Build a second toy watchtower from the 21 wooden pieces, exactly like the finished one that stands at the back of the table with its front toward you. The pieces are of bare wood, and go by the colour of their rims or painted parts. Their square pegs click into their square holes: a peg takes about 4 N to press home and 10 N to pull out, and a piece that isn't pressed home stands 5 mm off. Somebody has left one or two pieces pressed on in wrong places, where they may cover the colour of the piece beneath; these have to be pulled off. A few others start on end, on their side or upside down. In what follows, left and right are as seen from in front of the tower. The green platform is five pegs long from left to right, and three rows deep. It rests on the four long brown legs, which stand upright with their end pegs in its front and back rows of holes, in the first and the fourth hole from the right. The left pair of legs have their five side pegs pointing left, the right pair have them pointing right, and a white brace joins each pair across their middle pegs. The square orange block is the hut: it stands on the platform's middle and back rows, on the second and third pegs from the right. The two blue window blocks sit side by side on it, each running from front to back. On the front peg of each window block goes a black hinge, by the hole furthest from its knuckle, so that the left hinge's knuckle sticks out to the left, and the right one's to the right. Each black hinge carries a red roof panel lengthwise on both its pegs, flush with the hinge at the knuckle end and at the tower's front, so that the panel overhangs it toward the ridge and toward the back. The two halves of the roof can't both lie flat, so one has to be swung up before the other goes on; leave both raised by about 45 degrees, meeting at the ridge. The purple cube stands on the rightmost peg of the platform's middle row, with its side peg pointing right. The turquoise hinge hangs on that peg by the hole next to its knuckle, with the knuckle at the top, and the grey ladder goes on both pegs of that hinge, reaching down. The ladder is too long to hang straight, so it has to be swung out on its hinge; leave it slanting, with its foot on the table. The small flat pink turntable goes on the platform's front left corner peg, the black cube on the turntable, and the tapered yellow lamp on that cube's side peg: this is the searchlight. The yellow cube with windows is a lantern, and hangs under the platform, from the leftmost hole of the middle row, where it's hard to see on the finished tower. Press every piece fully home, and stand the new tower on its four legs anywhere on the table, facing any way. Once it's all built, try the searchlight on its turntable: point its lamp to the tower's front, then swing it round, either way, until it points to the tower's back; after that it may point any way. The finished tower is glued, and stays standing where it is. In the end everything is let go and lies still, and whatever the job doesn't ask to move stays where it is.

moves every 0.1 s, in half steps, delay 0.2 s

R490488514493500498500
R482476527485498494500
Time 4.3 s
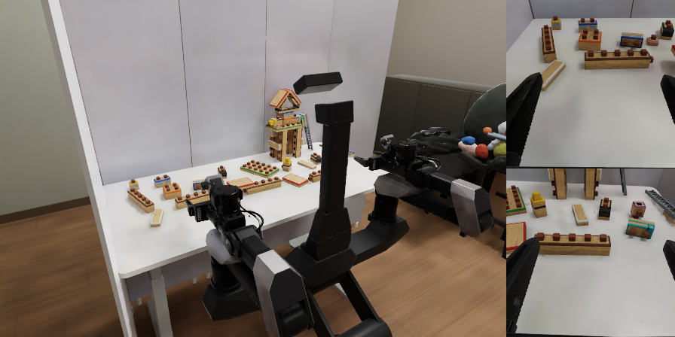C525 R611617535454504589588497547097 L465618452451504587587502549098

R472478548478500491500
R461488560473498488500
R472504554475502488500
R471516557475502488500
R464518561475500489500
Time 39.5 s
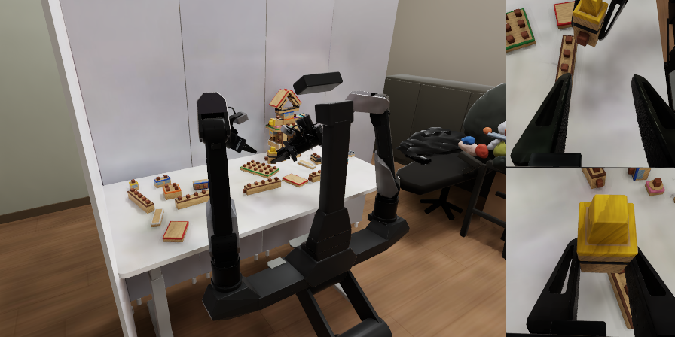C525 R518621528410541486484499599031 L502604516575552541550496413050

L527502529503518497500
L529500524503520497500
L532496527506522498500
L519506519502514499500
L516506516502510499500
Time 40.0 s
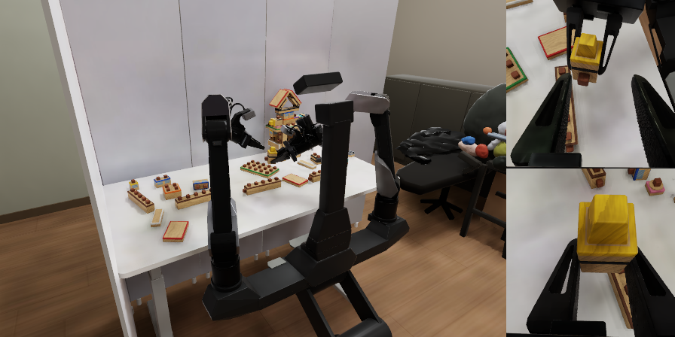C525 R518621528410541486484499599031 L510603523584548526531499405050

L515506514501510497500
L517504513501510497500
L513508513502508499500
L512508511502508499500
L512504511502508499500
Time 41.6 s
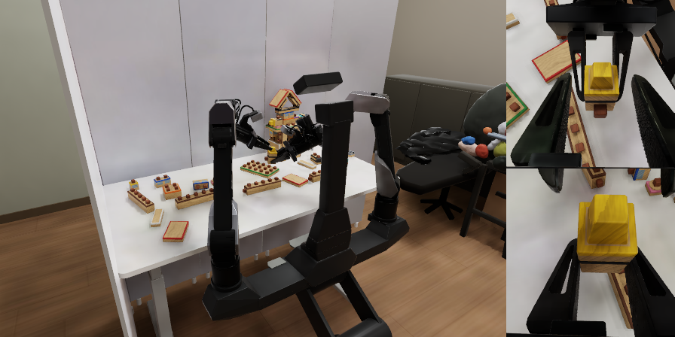C525 R518621528410541486484499599031 L518607529588546515516502401050

L508520499
L508518497
L504514499
L506512498
L508512497
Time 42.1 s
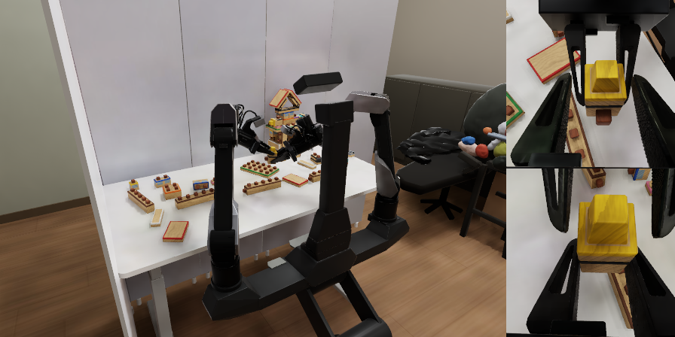C525 R518621528410541486484499599031 L521612530588546513515501401050

L507510496
L503506497498500501460
L499504498498498501460
L499504498498498501463
L498502501498500501470
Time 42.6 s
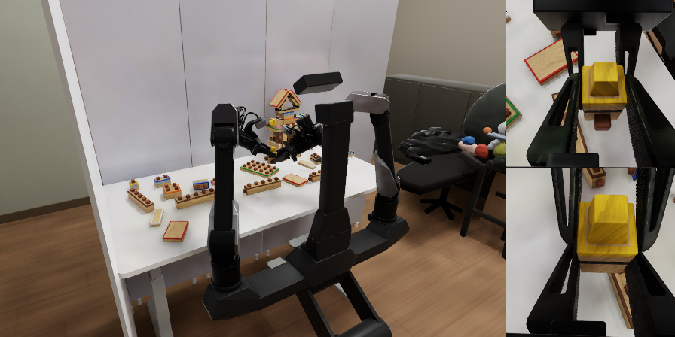C525 R518621528410541486484499599031 L522613529588546513515501401034

L498502501500500500470
L498500501501500502470
hold
hold
hold
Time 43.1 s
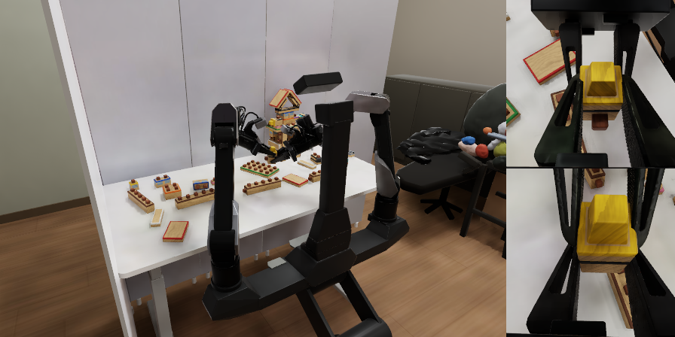C525 R518620528410541486484499599031 L522613529588546513515500401031

hold
R502508499499500496490 L500494500502500499490
R504518499498500494490 L503488501503502497490
R506524500497502492490 L504484501502502495490
R508526499497502491490 L504480501504502494490
R510534499496502489490 L506474500506502494490
R514540497495502487490 L506466500508502493490
R515546495495502485490 L508460499510504492490
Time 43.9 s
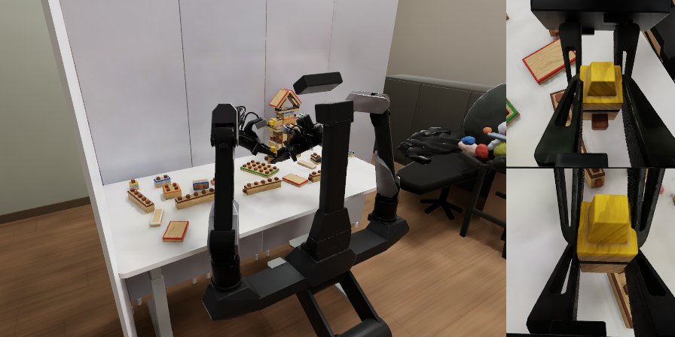C525 R518620529410541486484499599031 L522613529588547513514500401031

R517552494494502481490 L510456499512504492490
R519558494493502479490 L510452499511504490490
R521562493492502477490 L510450499513504489490
R523566494492502475490 L512446498515504489490
R525572493491502474490 L514440497517504488490
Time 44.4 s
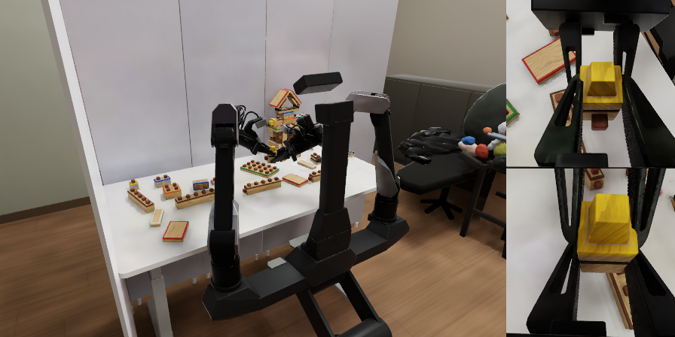C525 R518620529409540487485498599031 L522613529588547512514499401031

R526576491490502472490 L514438497517504488490
R526574491491502474490 L514440497517504488490
R506528500497500492490 L503476497506502498490
R497502503
R499500504
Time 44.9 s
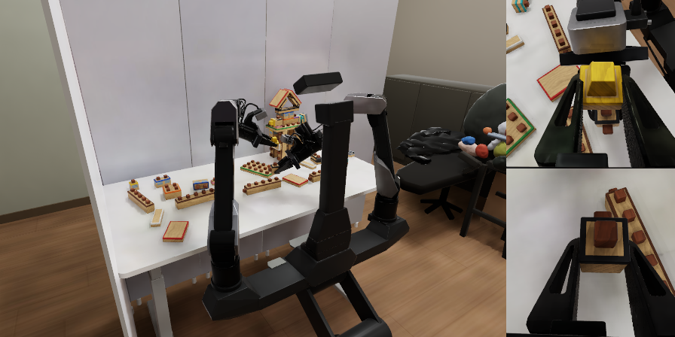C525 R522631527416552485485506599031 L523603529590541515513508401031

R499500504
R499500504 L503498497
R499500504 L503498497
hold
hold
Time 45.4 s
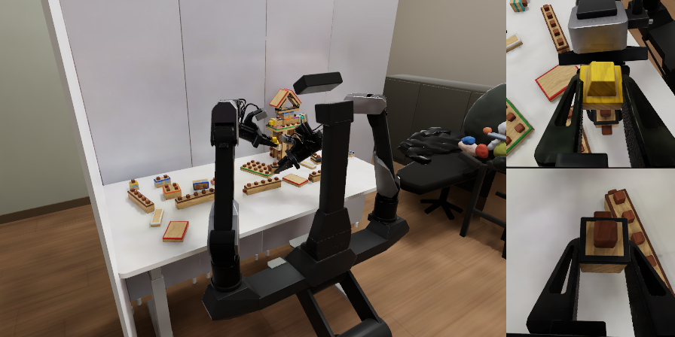C525 R522631527416551485485505599031 L523604529590541514513507401031

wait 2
R494484502502500506490 L498500501496498501490
R489472504503500509490 L497498503495498504490
R489466504504500511490 L495496504493498504490
R491470503503500509490 L496498506495498504490
R494474502503498509490 L496500506495498504490
R494476502503498508490 L497498503497498503490
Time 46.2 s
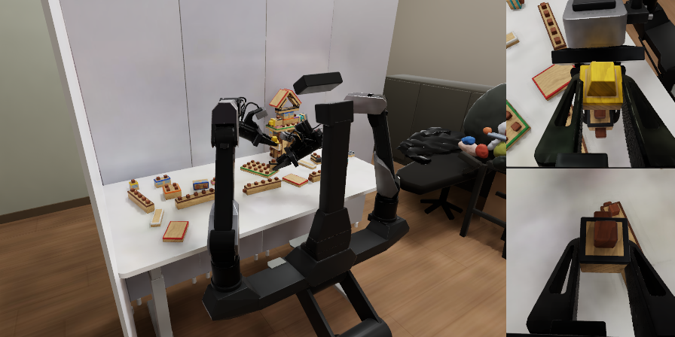C525 R520627528413548486485503599031 L523603529590542513513504401031

R496480501502500506490 L497498503497496503490
R496480501502500506490 L497498503498496505490
R496482501502500506490 L497498503
R496482501502500506490 L499496503499500503490
R498488501
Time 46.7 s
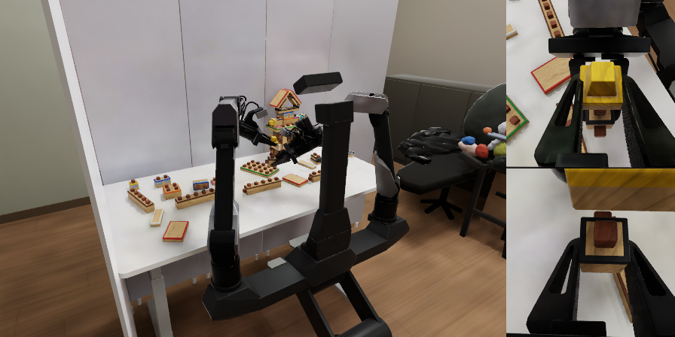C525 R519623528411544486484500599031 L523603529588545513514502401031

R500492500
R500494500
R500496500
R502496499
hold
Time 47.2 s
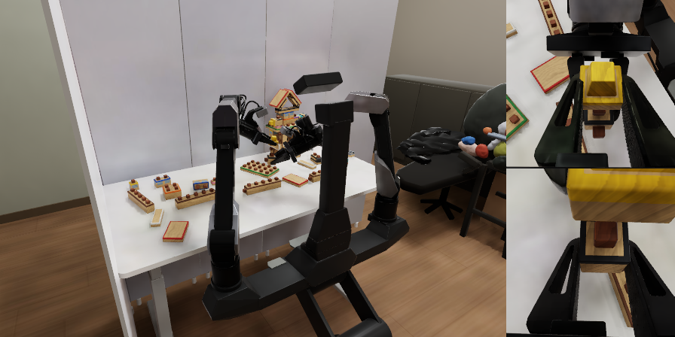C525 R518622528410542486484499599031 L523603530588546513514501401031

hold
hold
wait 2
L478502480499492498490
L457504460501486497490
L443502444499484498490
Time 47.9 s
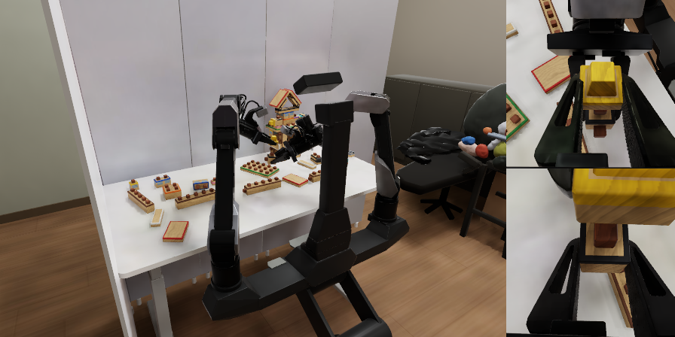C525 R518621528410542486484499599031 L523603530588546514515501401031

L441512444499482498490
L446530449499482496490
L448540448499482496490
L448542448497482497490
L449542450497484497490
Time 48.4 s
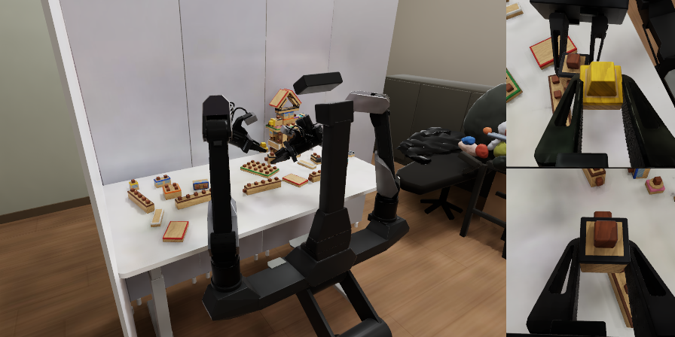C525 R518621528410542486484499599031 L511607519586545525526503404031

L449540450499484496490
L468526469499488498490
L467526467499488498490
L460530463501486497490
L450542452499482496490
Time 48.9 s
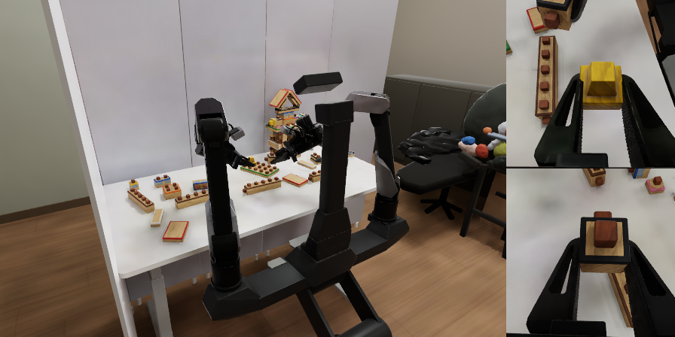C525 R518621528410542486484499599031 L501616509583543534537501407031

L468526469499488498490
L469526466499488498490
L462530462501488497490
L452540451497482497490
L468526469497488497490
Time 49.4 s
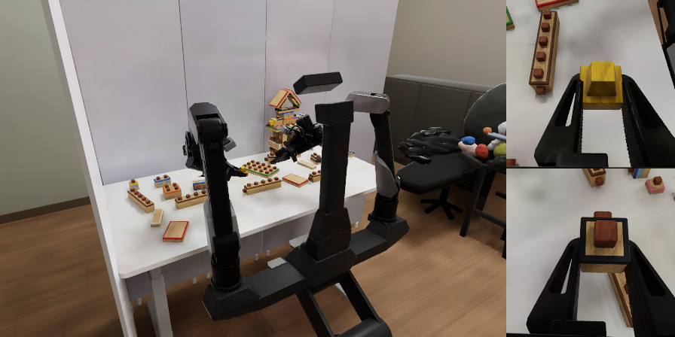C525 R518621528410542486484499599031 L493622501580542543546503411031

L468526469499488496490
L459532461501486496490
L452544451496480493490
L470528468494486494490
L471528470496488495490
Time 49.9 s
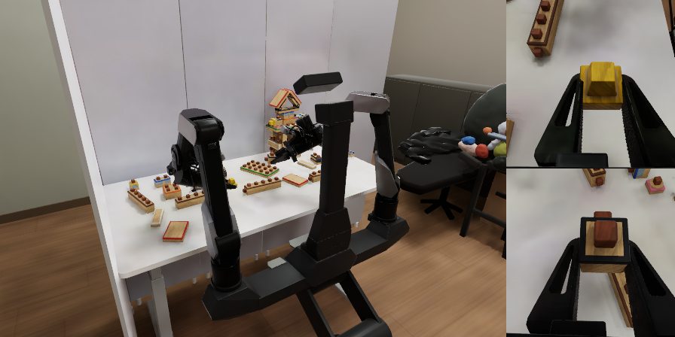C525 R518621528410542486484499599031 L483630492576541551554504416031

L464536464499488498490
L455546454496482493490
L458554457496482493490
L464556464496484493490
L473550469496488495490
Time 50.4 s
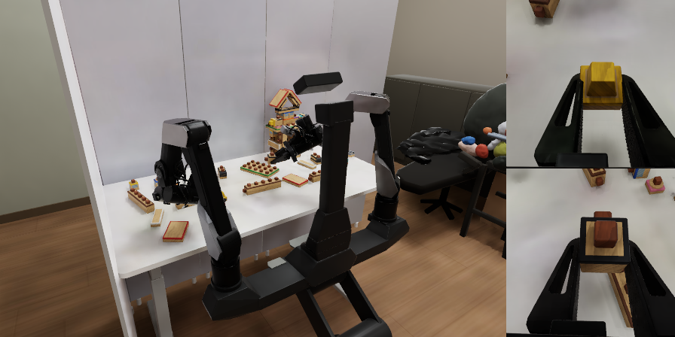C525 R518621528410542486484499599031 L475638484571539558562503422031

L480538477498490494490
L487532486499492496490
L494530489499494496490
L497526492
L498522494
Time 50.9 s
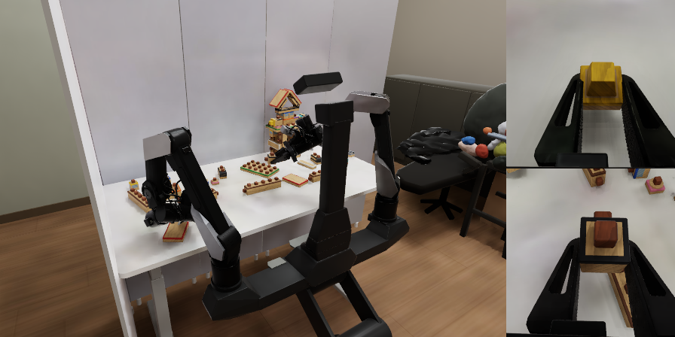C525 R518621528410542486484499599031 L469648479568538563568500426031

L498518494
L498516494
L498516494
L501512496
L501510496
